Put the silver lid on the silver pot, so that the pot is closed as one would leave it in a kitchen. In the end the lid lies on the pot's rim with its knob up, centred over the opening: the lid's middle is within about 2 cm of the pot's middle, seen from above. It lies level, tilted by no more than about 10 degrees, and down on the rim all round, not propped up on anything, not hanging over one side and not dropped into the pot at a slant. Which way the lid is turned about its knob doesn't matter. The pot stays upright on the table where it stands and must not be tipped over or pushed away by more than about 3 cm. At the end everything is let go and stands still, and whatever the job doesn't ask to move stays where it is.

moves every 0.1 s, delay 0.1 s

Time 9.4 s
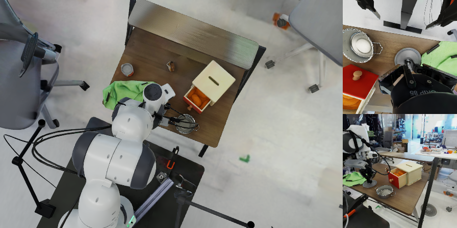C583 R487843302500600499402500520017e467683241

R533445478
R542447470
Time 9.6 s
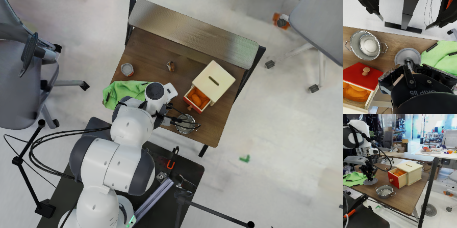C583 R491835301501600499402501521017e467678237

R545462466
R545476466
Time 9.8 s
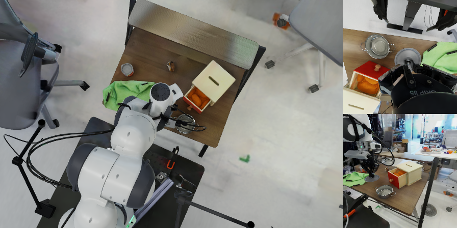C583 R497827297501600499402501522017e468673231

R540488469
R537502473501497501490
